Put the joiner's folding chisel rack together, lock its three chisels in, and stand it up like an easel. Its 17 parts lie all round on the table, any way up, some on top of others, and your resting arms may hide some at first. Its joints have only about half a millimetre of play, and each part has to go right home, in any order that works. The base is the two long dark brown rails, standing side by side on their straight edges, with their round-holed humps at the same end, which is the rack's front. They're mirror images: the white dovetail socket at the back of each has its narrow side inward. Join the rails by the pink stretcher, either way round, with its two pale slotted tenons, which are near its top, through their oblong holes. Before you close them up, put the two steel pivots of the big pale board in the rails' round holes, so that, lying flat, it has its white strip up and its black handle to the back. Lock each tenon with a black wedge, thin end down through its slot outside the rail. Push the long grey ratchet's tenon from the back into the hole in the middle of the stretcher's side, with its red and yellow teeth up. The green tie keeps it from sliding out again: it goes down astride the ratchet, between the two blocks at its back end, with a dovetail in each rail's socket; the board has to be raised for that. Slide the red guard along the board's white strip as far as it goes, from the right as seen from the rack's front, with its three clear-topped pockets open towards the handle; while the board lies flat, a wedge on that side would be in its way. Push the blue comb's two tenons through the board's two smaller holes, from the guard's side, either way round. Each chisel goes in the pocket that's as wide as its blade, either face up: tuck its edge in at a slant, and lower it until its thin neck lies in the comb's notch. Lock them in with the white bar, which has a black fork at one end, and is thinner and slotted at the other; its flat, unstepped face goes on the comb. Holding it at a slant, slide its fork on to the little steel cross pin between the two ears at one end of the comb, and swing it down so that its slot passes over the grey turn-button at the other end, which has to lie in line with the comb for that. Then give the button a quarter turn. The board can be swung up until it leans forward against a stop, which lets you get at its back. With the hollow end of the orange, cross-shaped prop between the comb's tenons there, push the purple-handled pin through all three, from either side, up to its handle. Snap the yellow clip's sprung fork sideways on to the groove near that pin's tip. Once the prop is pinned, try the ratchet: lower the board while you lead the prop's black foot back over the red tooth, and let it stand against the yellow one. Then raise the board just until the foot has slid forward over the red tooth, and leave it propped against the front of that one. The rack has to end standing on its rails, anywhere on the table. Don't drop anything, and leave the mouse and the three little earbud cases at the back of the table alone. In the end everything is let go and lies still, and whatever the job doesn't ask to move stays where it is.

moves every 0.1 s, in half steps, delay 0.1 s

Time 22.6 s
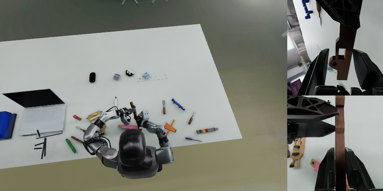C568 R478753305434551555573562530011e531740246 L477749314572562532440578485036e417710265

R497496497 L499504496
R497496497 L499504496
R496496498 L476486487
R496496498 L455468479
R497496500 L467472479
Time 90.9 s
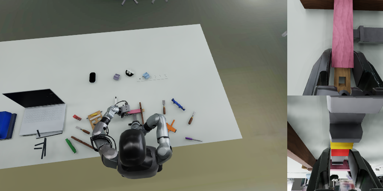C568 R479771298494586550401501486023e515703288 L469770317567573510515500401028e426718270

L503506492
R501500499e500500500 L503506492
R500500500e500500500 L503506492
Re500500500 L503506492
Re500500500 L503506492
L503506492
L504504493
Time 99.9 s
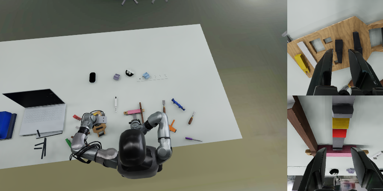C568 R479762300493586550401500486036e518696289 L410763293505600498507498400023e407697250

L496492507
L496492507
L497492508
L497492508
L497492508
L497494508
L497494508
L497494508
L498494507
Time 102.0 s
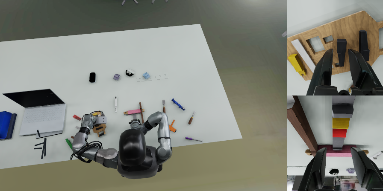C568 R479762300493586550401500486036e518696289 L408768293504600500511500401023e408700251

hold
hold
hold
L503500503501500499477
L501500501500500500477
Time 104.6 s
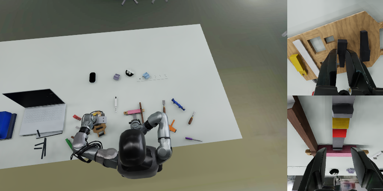C568 R479761301491586550401499484031e519693289 L407766294503600501511501401012e408698250

R491462520484458507492 L528452507516512502490
R486466511480452505500 L552470511525522501490
R487466512480452505500 L566484515532530502490
R490464515479454506500 L566488518537530504490
R491466514479454506500 L567492516537532504490
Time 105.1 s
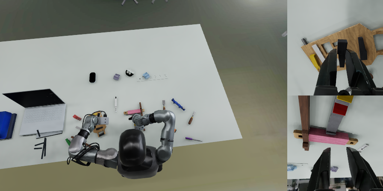C568 R477752306473590534412491453023e526682288 L416759296503598519497519402012e407694246

R492464518480456505500 L566492518537530504490
R494462520483456505500 L566492518537530504490
R496460525483456505500 L565492516537530504490
R496460525483456505500 L563492512535530505490
R498458530486458505500 L563492512537530507490
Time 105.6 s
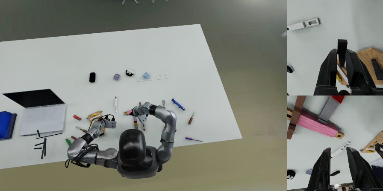C568 R474744310460591508434477428023e524677287 L430756300508589544476545414012e406694244

R492480527489466505500 L565492513538532505490
R487502524491474503500 L569492515537532504490
R492510518496488501500 L568490513537532504490
R508504517 L568488513538530505490
R510500510 L565488513539530504490
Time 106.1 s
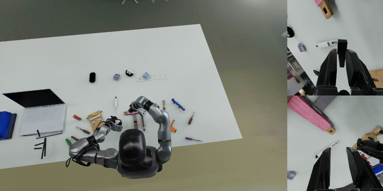C568 R471742313456590494449470419023e517679287 L443754303517575564458565436012e407698246

R507502507 L568488513539532504490
R505502506 L566486512538532503490
R505502506 L566486512539532504490
R507504504 L565486510538530505490e511548512
R507504504 L566488512538530505490e514550512
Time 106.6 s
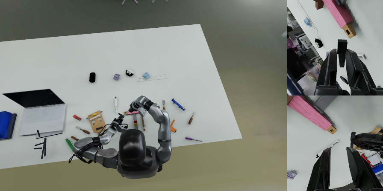C568 R471742314456590494449470419023e517679287 L457753306532555577445577467013e408706250

R505504506 L545484510527520502490
R505502506 L541482511527520502490
R505502506 L541488505524520499490
R505502506 L547492503523520501490
R505502506 L533496497514514500490
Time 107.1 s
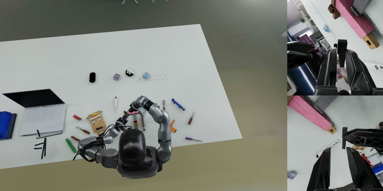C568 R471742313456590494449470419023e517679287 L466750310542540581440580491013e411712253

R505502506 L527496497514512500490
R505502506 L526494498513512499490
R505502506 L528494498513512499490
R506502503 L527496497511512500490
R504502502 L527494497511512500490
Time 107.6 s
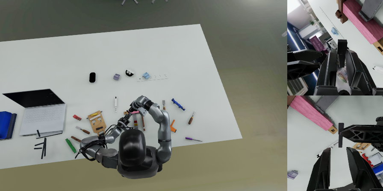C568 R472742314457590495449471419023e517679287 L470750310546534582439579502013e412715254

L527494497511512500490
L527494497510510499490
L520496495506508497490
L513496493503506497490
L510496493
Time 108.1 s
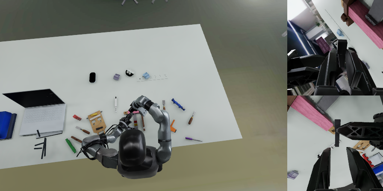C568 R472742314457590495448471419023e517679287 L473749311550530581439579509013e413716255

L509498495
L509498495
L509498495
L510498493
L509498492
L507498493
L509498495
L507498493
L507498493
L507498493
R493510501 L509498495
R489518502499500501500 L509496495
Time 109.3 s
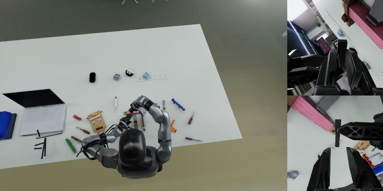C568 R472742314457590494448470420023e517679287 L473749311550530581439579509013e413716256

R486518505 L507498496
R487512507501500504500 L506498495
R490510504 L504498496
R491512503 L504498496
R490514501 L504498496
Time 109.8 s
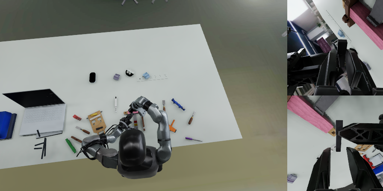C568 R470746314456589494449469420023e515682288 L473749311551530581439579509013e413716256

R490512504 L504498496
R493508504 L504498496
R496502504 L504498496
L504498496
hold
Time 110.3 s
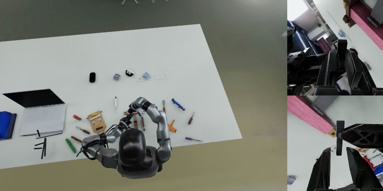C568 R469748314455589494449469420023e514684288 L474749310551529581439579510013e413716256

hold
R499498501500500500476
R499498501500500500476
R499498501500502500490
R501500501500502500493
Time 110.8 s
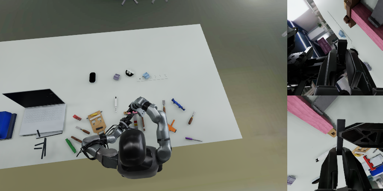C568 R469748314455589494449469420007e514684288 L474749310551529581440579510013e413716255

R501500501500500500493
R501500501500500500493
R501500501
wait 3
L500500500500500500514
L500500500500500500512
L500500500500500500509
hold
hold
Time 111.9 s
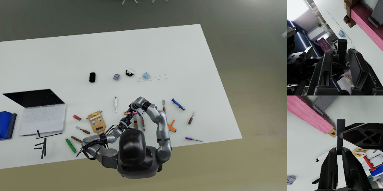C568 R469748314456589494449469420007e514684288 L474749310551529581440579510023e413716255

hold
L495498491
L489494483
L485492481
L489490483
L491492484
L492494486
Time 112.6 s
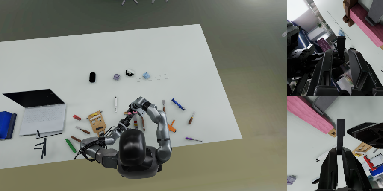C568 R469748314456589494449469420007e514684288 L472748306551529581440579510023e411714253

L490494487
L490494487
L492496491
L496498496
hold
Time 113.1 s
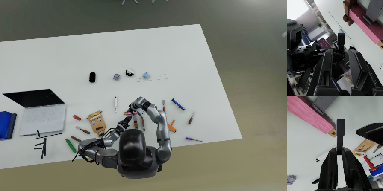C568 R469748314456589494449469420007e514684288 L470747304552529581440579510023e410713251

hold
hold
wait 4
L496500496492496488500
L495500491482494475500
L490502490474490467500
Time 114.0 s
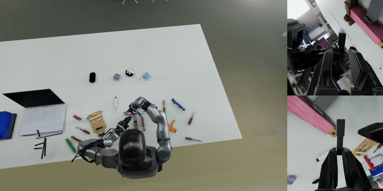C568 R469748314456589494449469420007e514684288 L470746303552529580444583507023e410712250

L492500491473490462500
L493502490473490462500
L493500490473490462500
L493500490473490462500
L492500488473490462500
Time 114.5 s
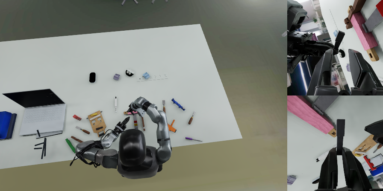C568 R469748314456589494449469420007e514684288 L467746301554530579468594487023e408710247

L492500488471490461500
L493500490471490461500
L493500490471490461500
L493500490473490462500
R496502498493512507493 L489502491473490462500
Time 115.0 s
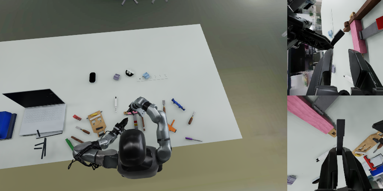C568 R469748314456589494449469420007e514685288 L465746298557530577495594467023e407706244

R489504497485526514493 L490500490473490462500
R485504495480534519493 L489500491471490461500
R479500492478534521493 L489500491473488460500
R480500491477534519493 L490500493473488460500
R480500491475534518493 L489500491473488462500
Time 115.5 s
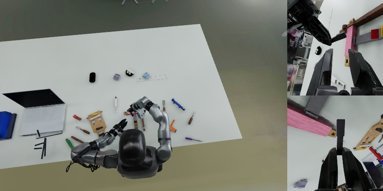C568 R468751314446584495436455438007e518688289 L464746296560529575523583450023e406703242

R481498488474534519493 L489498494473488462500
R482496490473534518493 L489498494473488462500
R485498490471532516493 L501504510478490468500
R485496490470532515493 L511508523482492475500
R489496491468532513493 L511508520489494486500
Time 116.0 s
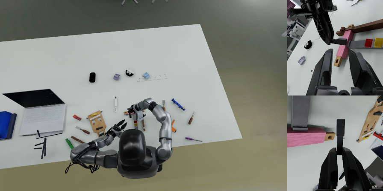C568 R467753312437578494428439466007e522692289 L464747295562527574544566439023e406703241

R490496493467532512493 L502504511493496493500
R490496490466530513493 L497502506
R493496493466530513493 L497502506
R495494491464528514493 L498500504
R493494493464526514493 L498498504
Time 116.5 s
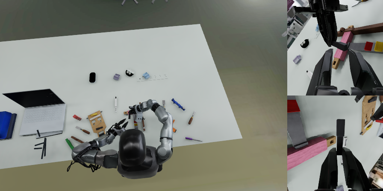C568 R468754311431572492428431500007e525697289 L464748296562527574546564438023e406705243

R496494493464526514493 L498498504
R497494494463526513493 L498498504
R497492491461524514493 L498498504
R499492493461524517493 L498500504
R499492493463522519493 L498498504
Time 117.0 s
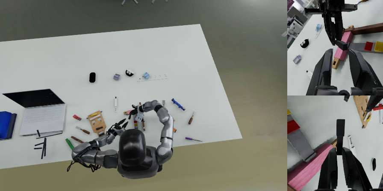C568 R470756310426566489434431530007e527702288 L464747296562527574546564438023e406705243

R499490493465520519493
R497488497475514515493
R496488496475514515493
R500490497473516515493
R499492496475514515493
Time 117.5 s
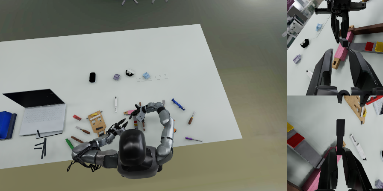C568 R472757308419557486445436553007e529707286 L464747297562527574547563438023e406705243

R496488498486508511493
R492486500494502508493
R490488498498500507493
R490490498498500507493
R492492497
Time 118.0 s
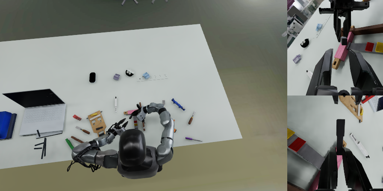C568 R472757308417553486450438561007e530710285 L464747297562527574547563438023e406705243

R492492497
R492490497
R490490495
R492490497
R492490500
R492490500
R490490495
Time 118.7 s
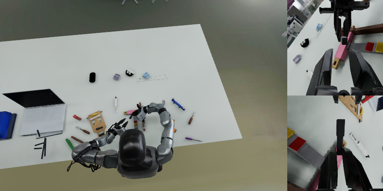C568 R472757308417553486450438561007e529710285 L464747297561527574547563438023e406705243

R490490495
R490492495
R492492497
R493492498
R490492495 L511508503501500499500
R492492497 L520516506503502494500
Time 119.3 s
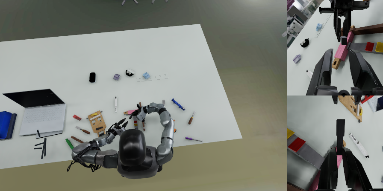C568 R472757309416553486451438561007e530710285 L465747297562526574548562438023e406706243

R492492497 L514514506
R490492495 L503508503
R492492497 L508506506
R492492497 L514508512
R492492497 L515508516
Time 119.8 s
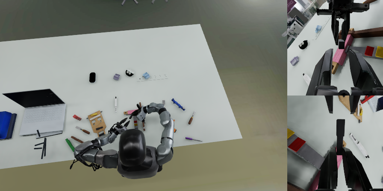C568 R472757309416553486450438561007e529710285 L468749299563524574549562438023e408710245

R490490495 L510508513
R490492495 L507506513
R490492495 L507506513
R490492498 L508504514
R490492495 L510504513
